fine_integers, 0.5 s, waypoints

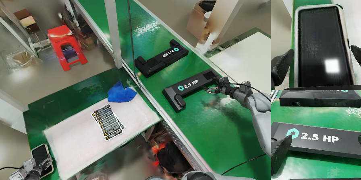R 353 -703 187, 86 -2 -51, 1 -100 7, 100. L 499 366 33, 64 0 -77, 0 -100 0, 88. Camera 132 -33 939, 46 -28 -84, -52 -85 0
35256,-70253,18740,26895,708,15210,10040,49860,36627,3286,-29530,-1,-10716,8763

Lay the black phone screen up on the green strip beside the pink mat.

33614,-76944,15868,26752,-346,13897,10040,47723,37014,456,-29650,61,-10537,4724
